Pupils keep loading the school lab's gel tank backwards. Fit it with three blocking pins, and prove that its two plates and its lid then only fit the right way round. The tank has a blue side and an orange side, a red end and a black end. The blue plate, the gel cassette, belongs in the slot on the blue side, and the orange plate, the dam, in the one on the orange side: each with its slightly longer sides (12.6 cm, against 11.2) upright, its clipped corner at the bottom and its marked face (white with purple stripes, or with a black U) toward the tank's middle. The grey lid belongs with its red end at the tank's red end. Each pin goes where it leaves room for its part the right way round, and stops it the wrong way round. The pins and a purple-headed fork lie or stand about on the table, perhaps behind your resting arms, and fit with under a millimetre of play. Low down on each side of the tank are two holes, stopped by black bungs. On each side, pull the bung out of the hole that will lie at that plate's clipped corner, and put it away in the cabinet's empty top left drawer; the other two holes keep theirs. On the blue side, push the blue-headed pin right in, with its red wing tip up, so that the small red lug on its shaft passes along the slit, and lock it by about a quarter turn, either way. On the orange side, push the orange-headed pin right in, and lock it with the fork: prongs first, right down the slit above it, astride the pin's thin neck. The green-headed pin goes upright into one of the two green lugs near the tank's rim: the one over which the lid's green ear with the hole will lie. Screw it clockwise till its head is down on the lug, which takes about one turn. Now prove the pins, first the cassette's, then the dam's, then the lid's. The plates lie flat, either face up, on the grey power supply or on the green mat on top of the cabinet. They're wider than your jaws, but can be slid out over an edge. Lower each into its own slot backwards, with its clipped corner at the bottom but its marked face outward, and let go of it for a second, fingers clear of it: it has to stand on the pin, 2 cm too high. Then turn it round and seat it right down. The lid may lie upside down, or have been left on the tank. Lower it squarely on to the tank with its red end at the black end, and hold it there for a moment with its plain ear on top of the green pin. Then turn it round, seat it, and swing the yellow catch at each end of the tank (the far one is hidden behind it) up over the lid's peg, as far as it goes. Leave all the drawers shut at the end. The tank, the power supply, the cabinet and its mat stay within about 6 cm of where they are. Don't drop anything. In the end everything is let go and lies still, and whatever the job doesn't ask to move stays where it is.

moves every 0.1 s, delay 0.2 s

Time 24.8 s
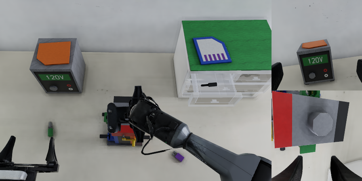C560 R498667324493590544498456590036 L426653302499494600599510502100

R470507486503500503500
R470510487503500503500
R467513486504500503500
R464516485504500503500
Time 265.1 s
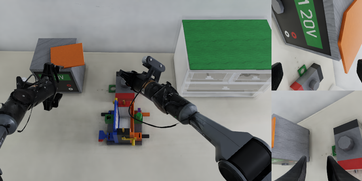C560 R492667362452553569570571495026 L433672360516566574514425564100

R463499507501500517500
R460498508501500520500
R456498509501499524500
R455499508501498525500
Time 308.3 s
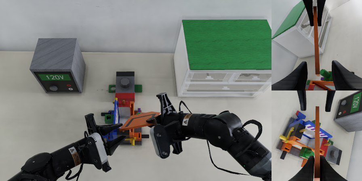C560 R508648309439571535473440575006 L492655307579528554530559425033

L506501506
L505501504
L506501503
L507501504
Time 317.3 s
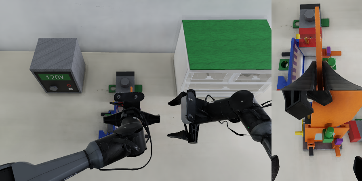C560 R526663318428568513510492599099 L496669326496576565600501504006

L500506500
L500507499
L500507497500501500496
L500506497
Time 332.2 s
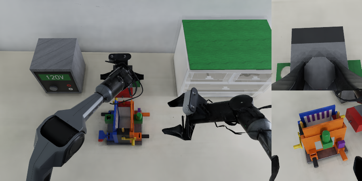C560 R524667322418555516529517594099 L486691377496580560600503503036

R500510506491509506500 L505457482503500497490
R500512506489510508500 L505452477504500497490
R501509505492508505500 L505461483504500497490
R500509504492508505500 L505466478503500497490
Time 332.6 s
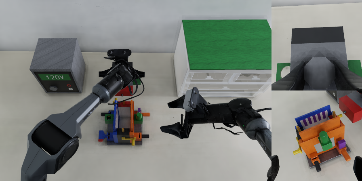C560 R524669323415550518535528589099 L486680372496579562600503503036

R500510505491509506500 L503469472
R500512505489510507500 L503467465
R501509504492507505500 L503472476
R501509504492507505500 L504477473501500498490
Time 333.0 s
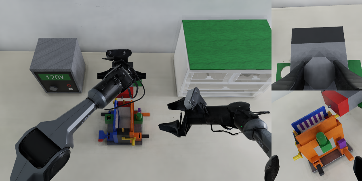C560 R524672325414546521540539583099 L487673364496578562600502503036

R501510504491508506500 L504485464
R500511505489510507500 L504486457
R500509503492507505500 L503486470
R501509503492508505500 L503488471500500498490
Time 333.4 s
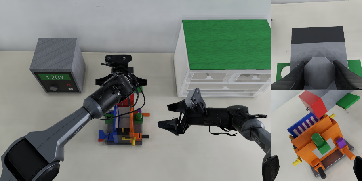C560 R524674326413542523543547577099 L487669355496579561600503503036

R501509503491508506500 L503491468
R501510503490508506500 L502493465499501498490
R501509503492507505500 L503493470
R500506501495504503500 L502495477
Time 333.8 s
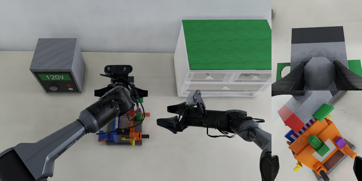C560 R523676328412538528546558567099 L488669342496580560600503502036

R500504499497502502500 L502496481500500498490
R500503498 L502497485
R500502497 L502496488
R500502497 L502496490500500498490
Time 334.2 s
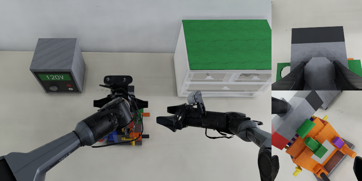C560 R524677329412537530547562563099 L488670335497581559600503501036

R500502497 L502494493
R500502497 L502496495
R500501498 L502498496
L502500497
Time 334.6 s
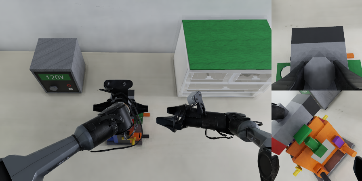C560 R524678329412537530547562562099 L488671333497581558600503501036

L504498499502500497490
L505495500502500497490
L505493500502501497490
L504493500502501497490
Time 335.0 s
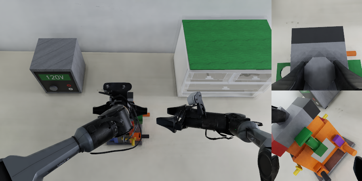C560 R524678328412537529547563562099 L487673332496582558600503502036

L504493500502501497490
L504493501502501497490
L504493501
L503495500
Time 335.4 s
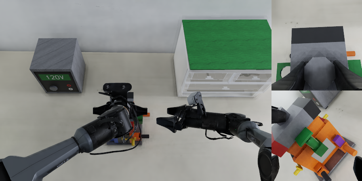C560 R524678328412537529547563562099 L488672332497581558600502502036

L502496500
L502497501
hold
hold
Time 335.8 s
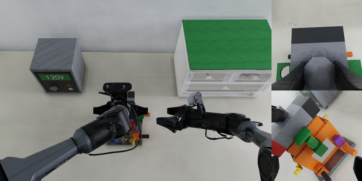C560 R524678328412537529547563562099 L488672332499581559600501502036

L500498503
L500498505
L500498504
L500500503
L499501502
L499502502
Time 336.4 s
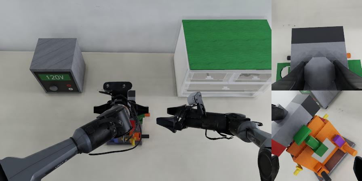C560 R524678328412537529547563562099 L489671332500580559600500501036

L499504502
L499507502
L499509501
L499511501
L498513500
L497515500
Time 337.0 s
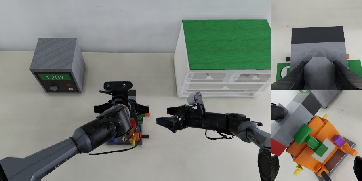C560 R524678328412537529547563562099 L490671333501580560600499500036

L497512500
L497510500
L497508499
L497507499
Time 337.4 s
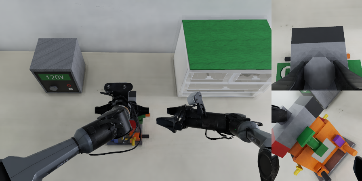C560 R524678328412537529547563562099 L490673333501580560600499500036

L497507499
L496507500
L497506500
L498504500
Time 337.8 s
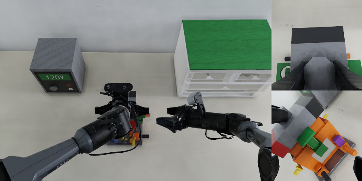C560 R524678328412537529547563562099 L489673333500580560600499501036

hold
hold
hold
hold
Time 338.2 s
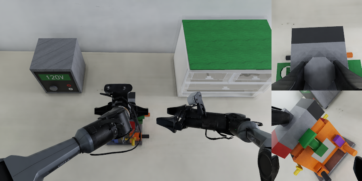C560 R524678328412537529547563562099 L489674333499581559600500501036

hold
L500501500
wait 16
L500495500
L500490500
L500486500
L500482499
L499483499500501500490
L498484498500503500490
L497485497500504500490
L496486497500504500490
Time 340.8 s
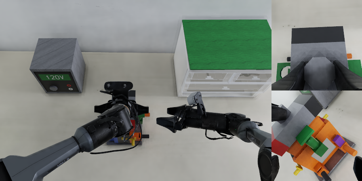C560 R524678328412537529547563562099 L489671333499581559600501499036

L496487497500505499490
L497488497500506500490
L497490497500506500490
L498491497500507500490
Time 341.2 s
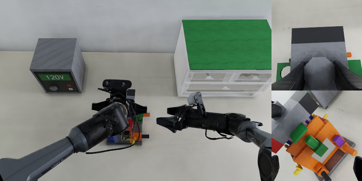C560 R524678328412537529547563562099 L487668333502580559600502494036

L498492496500508499490
L499492496500508499490
L499493496500508499490
L499493496500508499490
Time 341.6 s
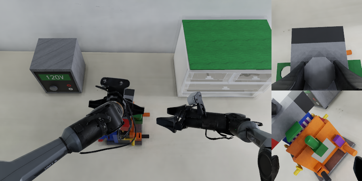C560 R524678328412537529547563562099 L486667332505581559599503487036

L499493496500509499490
L499493496501509499490
L499493496501509499490
L499494496501509499490
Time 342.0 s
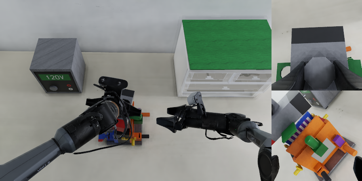C560 R524678328412537529547563562099 L485666331510581558598503479036

L500493496501509499490
L500494495501509499490
L500493495502509499490
L500493495502508499490
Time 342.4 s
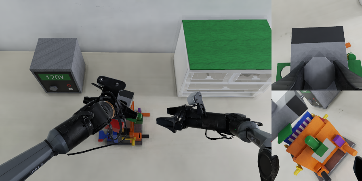C560 R524678328412537529547563562099 L484665331514581557595505470036

L500493496502508499490
L501493496502509499490
L501494495502509499490
L501494495502509499490
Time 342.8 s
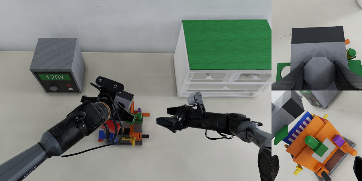C560 R524678328412537529547563562099 L482665329518581556592506462036

L501494495502509498490
L501493495502509498490
L501493495502509498490
L501493495502508498490
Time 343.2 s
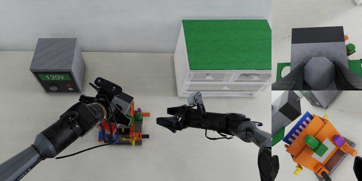C560 R524678328412537529547563562099 L481665328521581555589507455036

L501494495502508498490
L502494496503508499490
L502494496503509499490
L502493495503509498490
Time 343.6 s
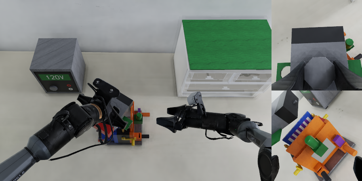C560 R524678328412537529547563562099 L480664327525580554584509447036

L502493495503508498490
L502494495503508498490
L503494497503506498490
L503493498502503497490
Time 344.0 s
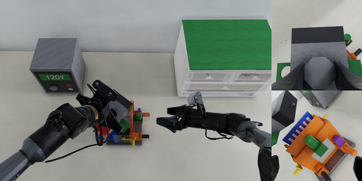C560 R524678328412537529547563562099 L479664326529580553579511440036

L504493499502502497490
L504493500501501497490
L504493500501501497490
L504493500501500497490
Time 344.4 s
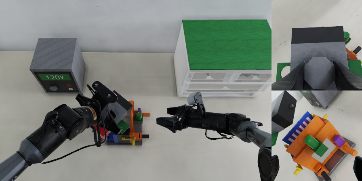C560 R524678328412537529547563562099 L479664325530580553577512438036

L504494500501500497490
L503495501
L502496501
L501497501
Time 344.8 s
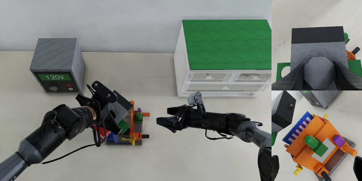C560 R524678328412537529547563562099 L480664325532579553578510438036

L501498501
L500498501
L499499499501503500490
L499499497502505501490
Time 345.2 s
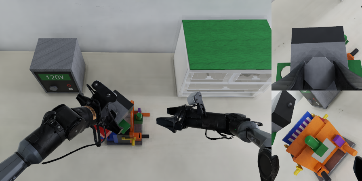C560 R524678328412537529547563562099 L480663325532579553578510438036

L498500496502507501490
L497504494502507502490
L496506493501507502490
L497507493501507502490
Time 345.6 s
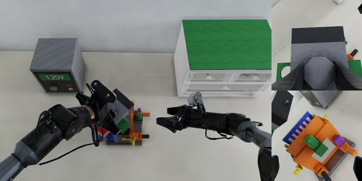C560 R524678328412537529547563562099 L480661325536577553573512433036

L497506493501507502490
L497506493501507502490
R493495497505496495500 L497506493501507502490
R486489494510491491500 L497507493501507502490
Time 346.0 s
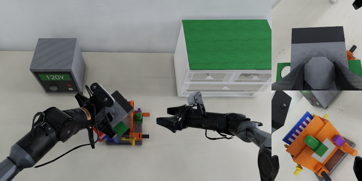C560 R524678328412537529547563562099 L479662323539576552568515428036

R482485492514487488500 L497507493501507502490
R480482492516485486500 L497507493501507502490
R480483491516486485500 L497506493501507502490
R481484492516487485500 L497506492501507502490
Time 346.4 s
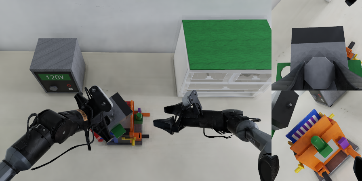C560 R519674326412542523544550575099 L478662322542575551561517423036

R481486492516487485500 L497507492500507501490
R482487492516488485500 L498508492500507501490
R482487492517488485500 L498508492500507502490
R482487492518488486500 L498508491500507502490
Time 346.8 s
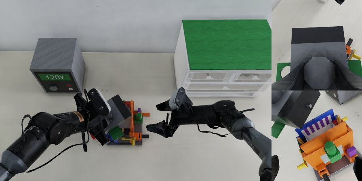C560 R512670323417553516536530588099 L478662320546574549555520419036

R482486492518488486500 L497508491501507502490
R482486493519489486500 L497508490500507502490
R483486493519489487500 L498509490500507502490
R483486494519490488500 L498509491500507502490
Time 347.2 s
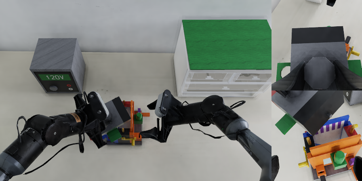C560 R505667318423563513523509597099 L477662319548573548548524416036

R482486494520489488500 L498509490499508502490
R481486494520489489500 L498510489499508502490
R480487495521490490500 L498510488499508501490
R479488495521490490500 L498511487499508501490
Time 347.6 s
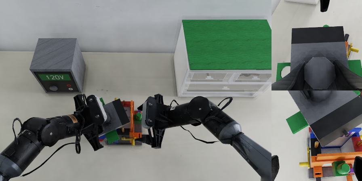C560 R499665314431572512506489599099 L476663318551572547541528413036

R479491498519491492500 L499510488499507501490
R480494501516493495500 L500510489498507502490
R482496504513496497500 L500509489498506501490
R486497505509498499500 L499509490497504501490
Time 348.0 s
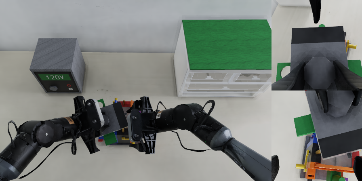C560 R493664310438577516490471595099 L476663316554571546534531411036

R491496506505500500500 L500509489498505501490
R493495505504501501500 L501508488498506500490
R494495505503502501500 L501508487499508500490
R495495505503502502500 L501508487499509500490
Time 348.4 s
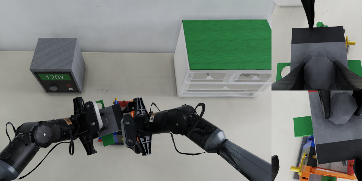C560 R491665310439577519486467593099 L475664316554571545531532411036

R495495506502502502500 L502509486499509501490
R495495506503502502500 L502509486499509501490
R496495504502501502500 L502509485499509500490
R498497502 L501509485498509500490
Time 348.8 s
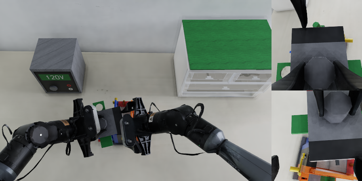C560 R490665311439577520487466593099 L474665314557570543524536410036

R499498501 L502508486497507500490
L503507488497505500490
L503507490496503499490
L503507490496503499490
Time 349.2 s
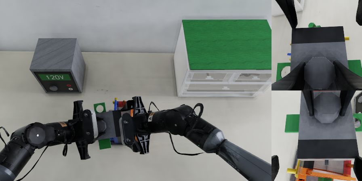C560 R490664311439576521488464593099 L474666313559569541518539410036

L503507491495503499490
L503506491495502499490
L503505492496502499490
L502504495497501500490
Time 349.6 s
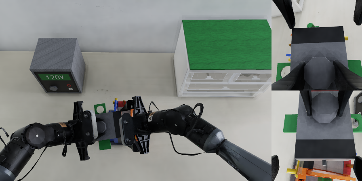C560 R490664311439576521488464593099 L474666312560569540517537409036

L501503497
L500502499
L500502500
hold
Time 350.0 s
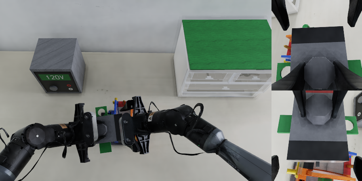C560 R490664311438576521488464593099 L475667310561570537516536408036

hold
hold
hold
R494503501
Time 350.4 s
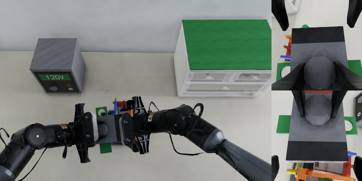C560 R490664311438576521488464593099 L475667310561570537516535408036

R488506501
R485510502
R486510502
R490509503
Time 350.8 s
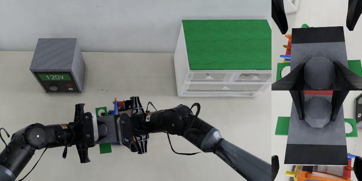C560 R487665312438576521487464592099 L475667310561570537516535408036

R494506502
R495505502
R494505502
R493506502
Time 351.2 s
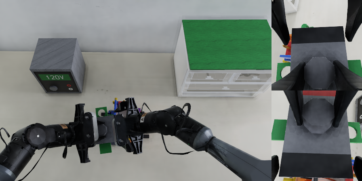C560 R485668312439576521487464592099 L475667310561570537516535408036

R493507501
R494506501
R496503501
R497501500
